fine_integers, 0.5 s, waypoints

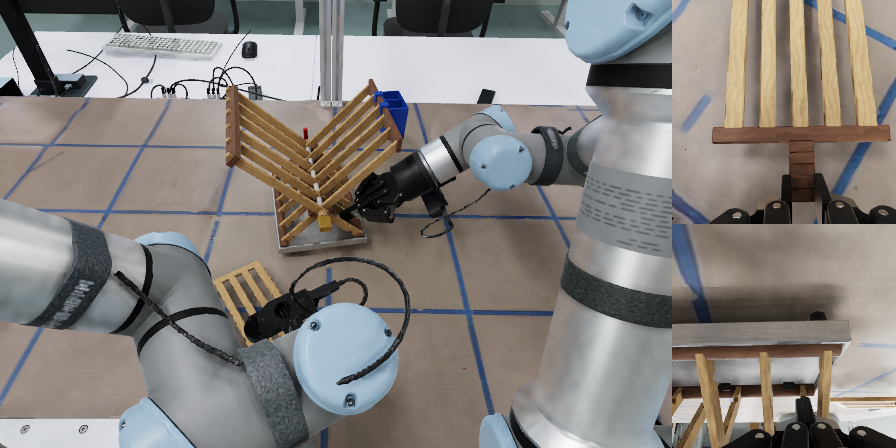R 478 -38 71, -16 82 -55, -98 -19 1, 0. L 143 32 61, 30 18 -94, 54 -84 1, 18. Camera -88 -10 630, 70 -1 -72, 0 -100 1
47842,-3750,7080,-17948,14911,9767,40,14284,3199,6113,-28867,-8438,-5190,1818

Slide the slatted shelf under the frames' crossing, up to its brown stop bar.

47836,-3756,7070,-17947,14920,9780,0,17667,-4220,5520,-30218,-2762,-6269,0
